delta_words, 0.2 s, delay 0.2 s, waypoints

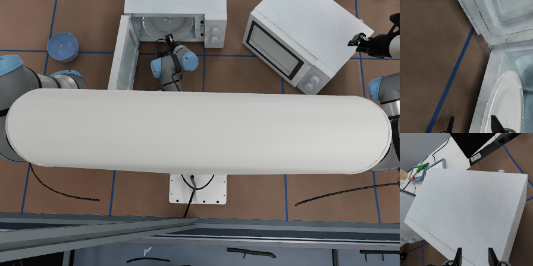R 579 1064 602, -27 84 47, 84 44 -31, 42. L -159 1401 807, -36 67 65, -32 -74 59, 56. Camera 1445, 0 97 24, 100 1 0

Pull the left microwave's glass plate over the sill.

R right 0 tipaway 0 open 1 L left 1 down 2 near 23 tipaway 0 close 1
